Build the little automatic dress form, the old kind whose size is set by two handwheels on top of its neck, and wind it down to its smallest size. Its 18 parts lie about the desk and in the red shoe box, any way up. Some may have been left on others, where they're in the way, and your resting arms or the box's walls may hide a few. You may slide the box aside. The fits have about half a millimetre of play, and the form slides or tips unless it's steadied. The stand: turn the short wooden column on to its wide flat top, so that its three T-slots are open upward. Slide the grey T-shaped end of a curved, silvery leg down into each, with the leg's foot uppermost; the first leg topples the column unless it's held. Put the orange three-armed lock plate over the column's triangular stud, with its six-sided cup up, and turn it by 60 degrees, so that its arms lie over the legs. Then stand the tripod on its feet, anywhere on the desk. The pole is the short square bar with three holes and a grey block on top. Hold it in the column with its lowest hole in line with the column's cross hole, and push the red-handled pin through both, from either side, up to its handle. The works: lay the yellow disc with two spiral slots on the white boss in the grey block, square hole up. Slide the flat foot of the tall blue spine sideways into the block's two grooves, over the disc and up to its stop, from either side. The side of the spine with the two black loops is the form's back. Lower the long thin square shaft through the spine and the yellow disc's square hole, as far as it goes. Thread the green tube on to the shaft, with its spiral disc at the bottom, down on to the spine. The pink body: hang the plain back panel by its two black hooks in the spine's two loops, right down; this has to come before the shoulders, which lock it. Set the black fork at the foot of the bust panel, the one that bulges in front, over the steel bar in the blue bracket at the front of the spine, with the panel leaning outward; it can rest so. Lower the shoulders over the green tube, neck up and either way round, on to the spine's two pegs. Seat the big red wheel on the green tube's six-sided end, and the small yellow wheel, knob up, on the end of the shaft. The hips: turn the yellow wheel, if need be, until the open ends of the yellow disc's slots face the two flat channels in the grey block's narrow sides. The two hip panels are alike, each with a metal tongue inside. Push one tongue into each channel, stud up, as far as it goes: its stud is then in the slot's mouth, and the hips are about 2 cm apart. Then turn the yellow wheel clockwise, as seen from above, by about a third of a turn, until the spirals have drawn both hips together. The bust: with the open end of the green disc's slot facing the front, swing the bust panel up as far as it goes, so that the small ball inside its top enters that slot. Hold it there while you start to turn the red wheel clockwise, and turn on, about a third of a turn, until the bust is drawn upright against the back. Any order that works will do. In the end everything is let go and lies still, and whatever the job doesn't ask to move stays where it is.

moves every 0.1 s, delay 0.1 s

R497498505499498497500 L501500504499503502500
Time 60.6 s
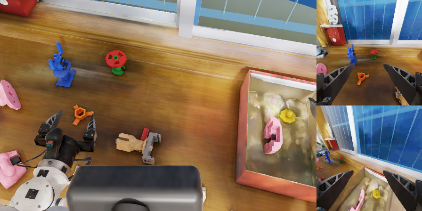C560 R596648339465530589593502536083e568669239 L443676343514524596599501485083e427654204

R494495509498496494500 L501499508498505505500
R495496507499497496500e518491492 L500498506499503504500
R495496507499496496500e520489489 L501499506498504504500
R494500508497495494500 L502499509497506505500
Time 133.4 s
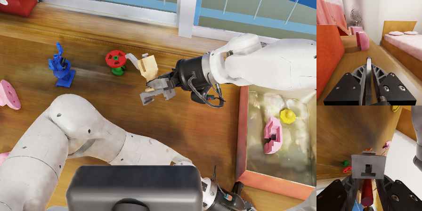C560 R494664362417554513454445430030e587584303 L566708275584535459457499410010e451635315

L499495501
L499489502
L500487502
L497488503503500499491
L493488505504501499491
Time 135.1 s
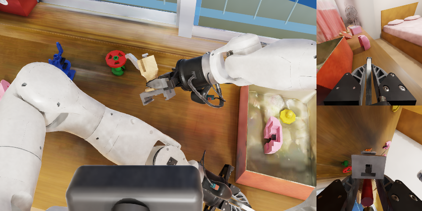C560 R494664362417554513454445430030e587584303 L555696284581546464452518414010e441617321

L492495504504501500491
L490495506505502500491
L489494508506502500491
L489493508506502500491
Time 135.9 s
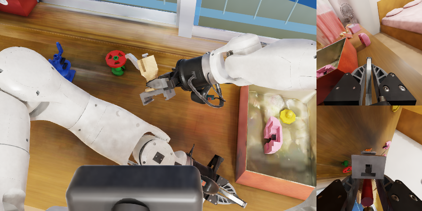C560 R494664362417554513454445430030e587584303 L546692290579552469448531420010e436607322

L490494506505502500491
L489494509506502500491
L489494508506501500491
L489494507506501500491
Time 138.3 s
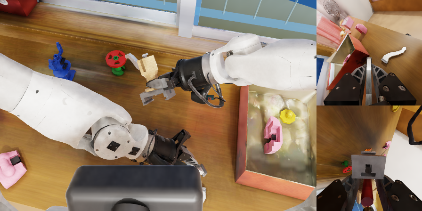C560 R494664362417554513454445430030e587584303 L522681308574566489438561450010e418583315

L490494508506502500491
L490493508506502500491
L493495505504501500491
L493495504504501500491
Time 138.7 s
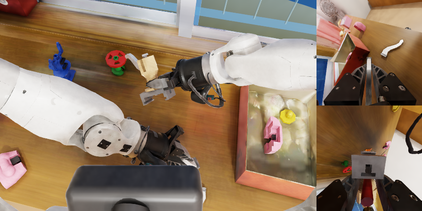C560 R494664362417554513454445430030e587584303 L518680311574567493437564457010e415579313

L490495506505501500491
L489494508506501500491
L490494508506501500491
L490493507506502500491
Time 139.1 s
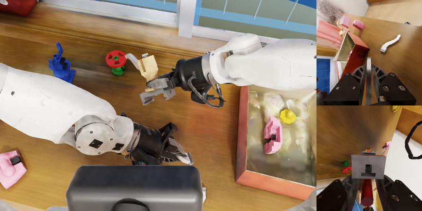C560 R494664362417554513454445430030e587584303 L514678314573568497436567463010e413576310

L489493507506502500491
L493495505504501500491
L493496505503501500491
L491495506505501500491
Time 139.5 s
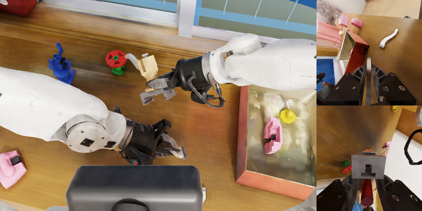C560 R494664362417554513454445430030e587584303 L510676317572569500434569470010e410573307

L489494508506501500491
L490493507506502500491
L490493508506502500491
L490494507506501500491
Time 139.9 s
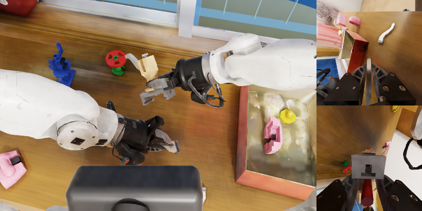C560 R494664362417554513454445430030e587584303 L505674320572569505433571477010e407571304

L493496505504501500491
L493495505504501500491
L491494507505501500491
L489494507506501500491
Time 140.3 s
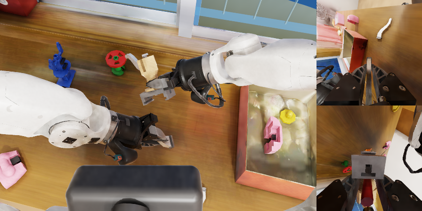C560 R494664362417554513454445430030e587584303 L502672323572569509432572484010e404569301

L489494507506502500491
L490494508506502500491
L490494508506501500491
L493495506504500500491
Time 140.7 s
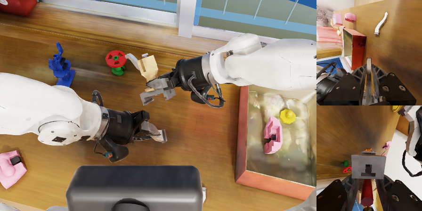C560 R494664362417554513454445430030e587584303 L497670326571569513432573492010e402568297

L493495505504501500491
L491494506505502500491
L489494507505501500491
L489494508506501501491
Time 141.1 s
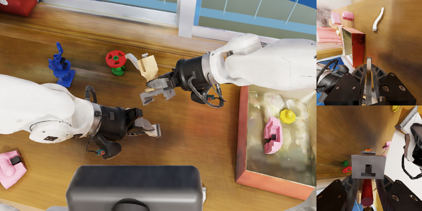C560 R494664362417554513454445430030e587584303 L493668329571568517431573498010e399567294

L490494508506502501491
L490494508506502500491
L492496506504501500491
L492495506504500500491
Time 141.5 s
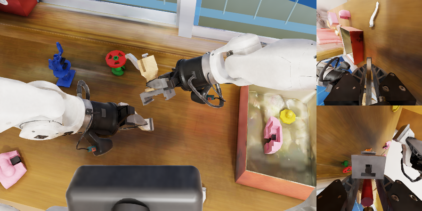C560 R494664362417554513454445430030e587584303 L489666332571567521430571506010e397566291

L491494508506501500491
L490494508506502500491
L489494509506501500491
L489494510506501500491
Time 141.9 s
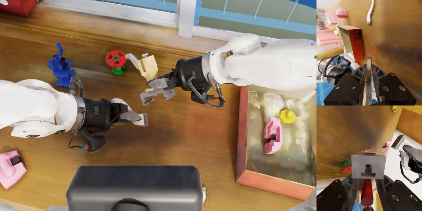C560 R494664362417554513454445430030e587584303 L485664335571566525430570513010e395565288

L489494509506501500491
L492495506504501500491
L492495506505501500491
L490495508506501500491
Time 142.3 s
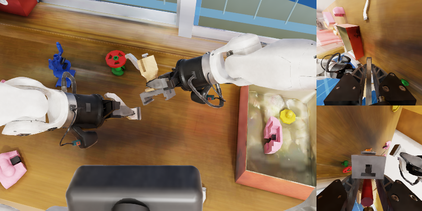C560 R494664362417554513454445430030e587584303 L481662338571564528430569519010e393565284

L489494510506501500491
L489494510506501500491
L489494509506501501491
L489494509506501501491
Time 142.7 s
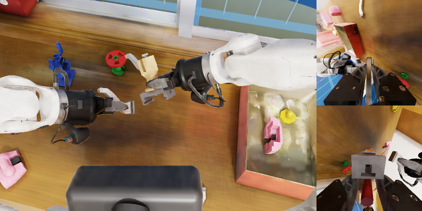C560 R494664362417554513454445430030e587584303 L477661341571562532430566527010e391565282

L492495507505501500491
R498502497500502500490 L491496507505501500491
R495503495 L490494508505501500491
R494503493500502500490 L489493510506501500491
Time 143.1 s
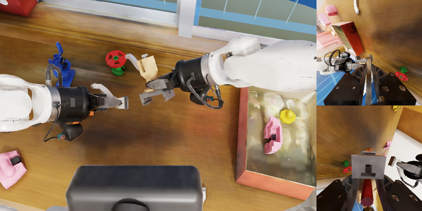C560 R493665361417554514453446430030e587584303 L473659344572560535430564533010e390565279

R495503494500503500490 L489494509506501500491
R495502493500503500490 L488495509506501500491
R495502494 L488494509507501501491
R496501496500502500490 L492495507505501500491
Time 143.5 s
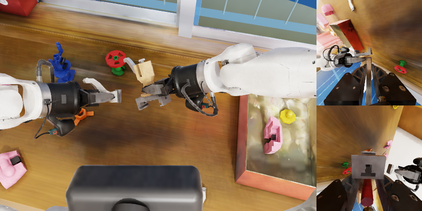C560 R491666359418554517450446432030e587584302 L469657347572557539430560540010e388565277

R495502494500503500490 L495498503
R492503491501504501490 L495500501502500500491
R491504489501504501490 L495500501503500501491
R491506489500504500490 L496500500503501500491
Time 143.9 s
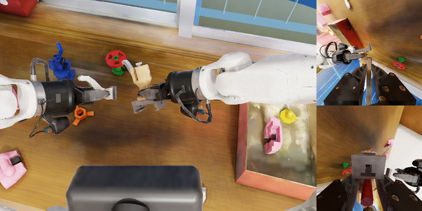C560 R488667356418554522447447434030e588584302 L466656349572556541431558543010e387566276

R490506489500504500490 L496500500
R490505488500503501490 L496500501502500500491
R490505487500503501490 L496500501503500500491
R490505489500504500490 L496500500502501500491
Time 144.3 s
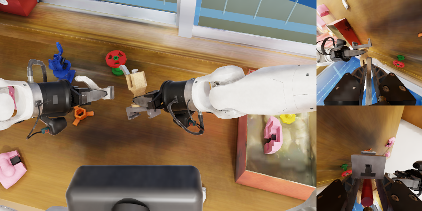C560 R485669352420553527444447437030e587585303 L465656349572555543431556546010e387566275

R490505488500503500490 L498500499
R490505488500503500490
R490506488500504500490
R489505487500503501490
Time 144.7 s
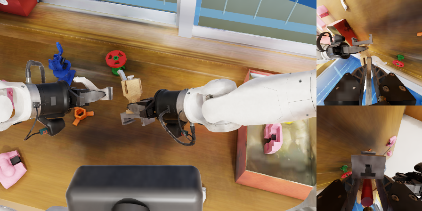C560 R481671349422553532440447440030e586586304 L464656348572554543431555547010e386566274

R490506487500503501490
R490506488500504500490
R490506487499504500490
R490505488500503500490
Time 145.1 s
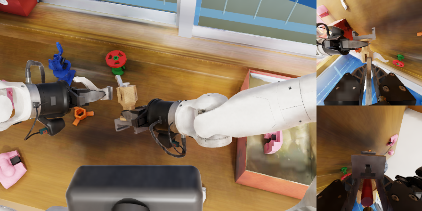C560 R477674345424553537436447444030e584588306 L464656348573554543431555547010e386566274

R494503492
R494502492500501500490
R493503493500502500490
R492504491500502501490
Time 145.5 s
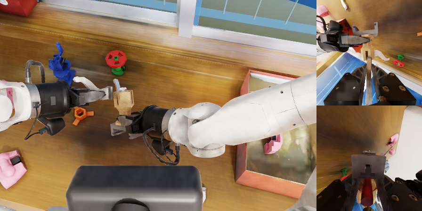C560 R475675342425553540434448446030e582590308 L464656348573554543431555547010e386566274

R494504492
R494503492500502500490
R494502493
R494502493500501500490
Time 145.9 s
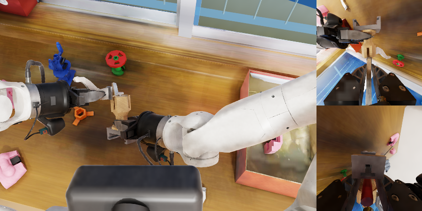C560 R472676339426552543433447448030e579592310 L464656348573554543431555547010e386566274

R496503495
R496502495500501500490
R496501495
R496501495500501501490
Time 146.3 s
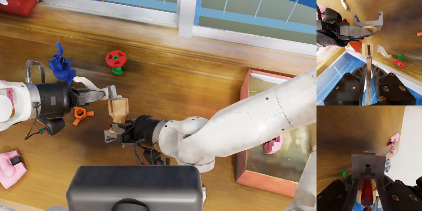C560 R471677338427553544431448450030e577593312 L464656348573554543431555547010e386566274

R496501496
R496502495
R496501495501501500490
R497501496
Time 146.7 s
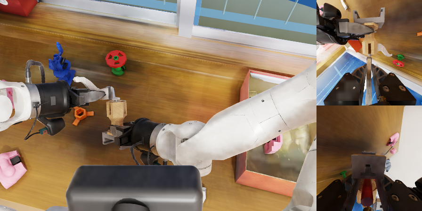C560 R470678337428552546431447451030e576594313 L464656348573554543431555547010e386566274

R496501495
R496501496500501500490
R496501496
R496501495
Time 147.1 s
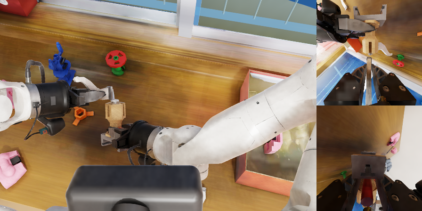C560 R469678335429552547430448452030e574595314 L464656348573554543431555547010e386566274

R497501496500501500490
R498501497
R498500498
hold
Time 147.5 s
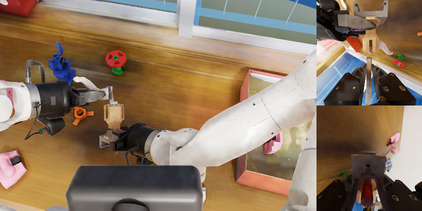C560 R468679335429552548429448453030e572595314 L464656348573554543431555547010e386566274

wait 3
L499501500
L499502500499499501491
L498505499
L497506497498500502491
L498507495
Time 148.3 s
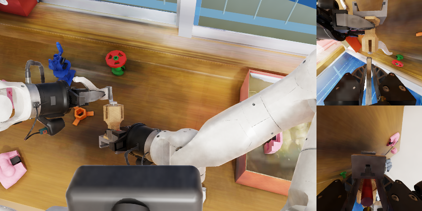C560 R468679334429552548429448452030e572595314 L463657348572555543430555546010e386566274

L499505495
L499504496
L500502498
hold
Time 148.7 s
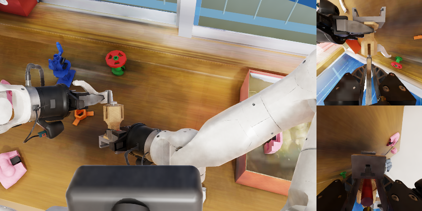C560 R468679334429552548429448452030e572595314 L463659347571556542430555546010e387566274

hold
L500501499499499500491
L499502498
L499503497
L499503496
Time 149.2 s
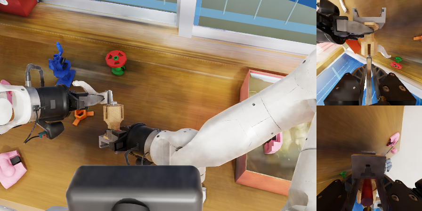C560 R468679334429552548429448452030e572595314 L463659347571556542430555545010e387566274

L500503495
L500504495
L500505495
L500506494
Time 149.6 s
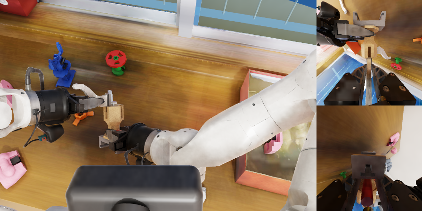C560 R468679334429552548429448452030e572595314 L463660345571556542430555545010e386566274

L500506494
L500505494
L500505494
L500505494
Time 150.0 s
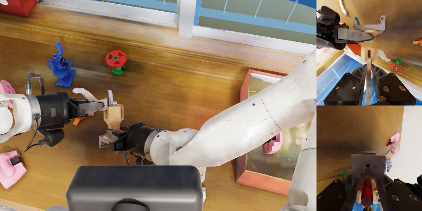C560 R468679334429552548429448452030e572595314 L463662343571556542430555545010e386567274

L500505494
L500506493
L500505494
L500505494
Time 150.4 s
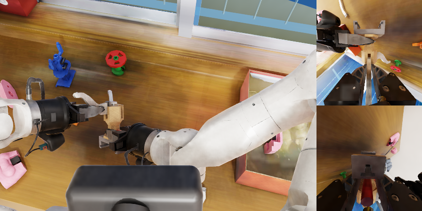C560 R468679334429552548429448452030e572595314 L463663341571556542430555545010e385567274

L500505494
L500505494
L500505494
L500504496
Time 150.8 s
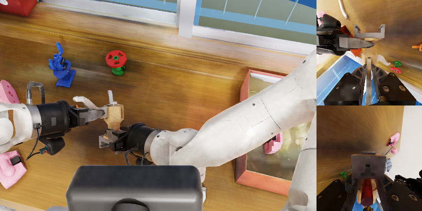C560 R468679334429552548429448452030e572595314 L463665339571556542430555545010e385568274

L500503497
L500502498
L500502498
L500502498
L500502498
L500501498
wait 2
L500501499499500500518
L500501499499500500518
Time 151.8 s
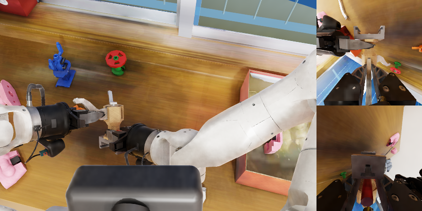C560 R468679334429552547429448452030e572596314 L463665339571556542430555545011e385568274

L500500500500500500514
hold
hold
hold
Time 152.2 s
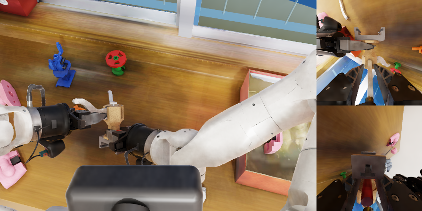C560 R468679334429552547429448452030e572596314 L463665338571557542430556544027e385568273

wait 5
L495497498
L491493495
L493493495
R503498503500499500490 L493493494
R506497506500498500490 L492492493
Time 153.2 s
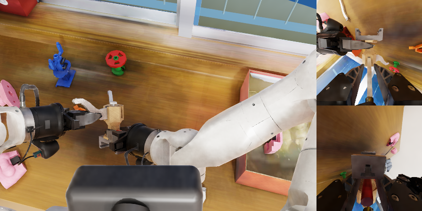C560 R468679334429552547430447452030e573595314 L460663337571556542430555544027e386565270

R509497509500498500490 L491491493
R509498508 L491491493
R509498508500498499490 L491491494
R506499505 L494494496
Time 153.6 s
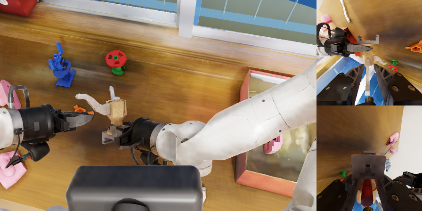C560 R470677337427552545432447450030e576593312 L456660334571556542430555545027e388561266

R508497508500499500490 L499498498497499500528
R509497509500497500490 L502500499495498500528
R511496512500497499490 L503499500496497500516
R511496512500497499490 L504500500497497500500
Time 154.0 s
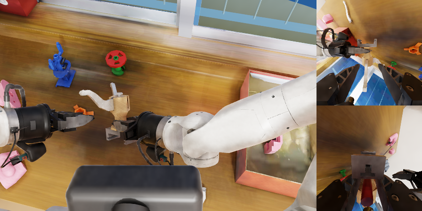C560 R473675340425552541434447447030e580591310 L455659334570558541429557540054e389559265

R511495512500498500490 L504500500496498499500
R512496512500498500490 L504500500496498499500
R511496511500497500490 L503501501496497500500
R511496511500497499490 L503501500496497500500
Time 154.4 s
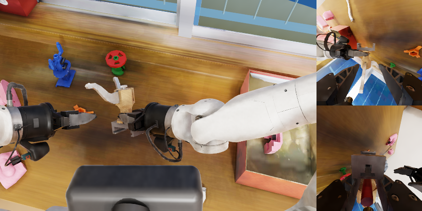C560 R476673344423552538437447444030e583588307 L456659334569560541428560534055e389558265

R511496511500498499490 L504501500496498500500
R511495511501498500490 L505502500496498500500
R511496511500497500490 L506502500496497500500
R511496512500497499490 L506502500496497499500
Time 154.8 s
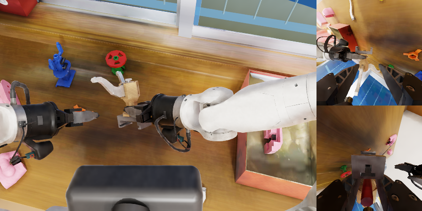C560 R480671348421552534440447440030e586586304 L457659335567562540426562528055e390558266

R511496513500497499490 L506502500496498499500
R511495512500497500490 L505503500496498500500
R512496512500498500490 L506503500496497500500
R511496511500498500490 L506502500496497499500
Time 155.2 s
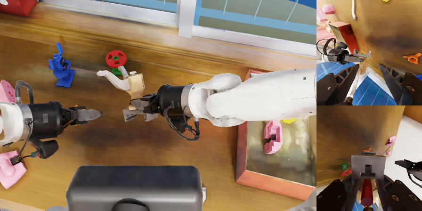C560 R484669352420552530443447437030e587585303 L459660335566564540425563521055e390558267

R511496511500498499490 L506502499496498499500
R511496511500497499490 L505502500496497500500
R511495512500497500490 L506502499496497500500
R512496512500498500490 L506502498496498499500
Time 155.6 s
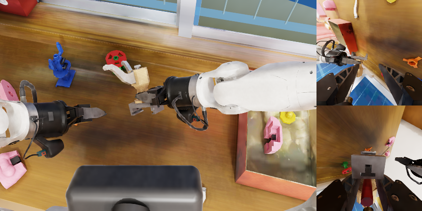C560 R487667355418552526446447434030e588584302 L461661335564566539425565514055e390559268

R512496512500498500490 L506503499496497499500
R511496512500497500490 L505503500496497500500
R511495512500497499490 L506502499496497500500e504498506
R510496511 L506502499496497500500
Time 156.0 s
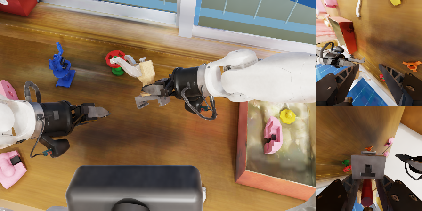C560 R491665360417552522449447432030e588583301 L463662335563568538425566507055e390559270

R506498507 L509504498493495499500
R503501503 L512506498490493499500
L513506498491493499500
L513506497491492500500
